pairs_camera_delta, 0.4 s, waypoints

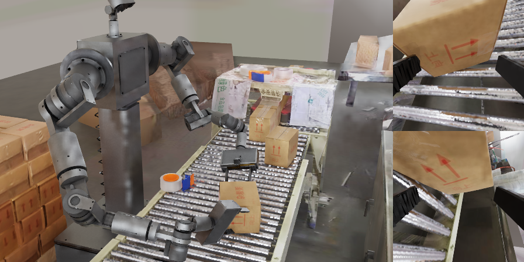R 153 329 1550, 64 12 76, 50 -82 -30, 96. L 177 222 1821, -14 77 -62, -95 9 31, 93. Camera 925, 0 -94 -34

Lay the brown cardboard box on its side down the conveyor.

R: position x=-7 y=-6 z=-16 rotation rx=+0.1 ry=+0.0 rz=+0.1 grip=+1 | L: position x=+2 y=-19 z=+10 rotation rx=+0.0 ry=-0.2 rz=+0.1 grip=+3
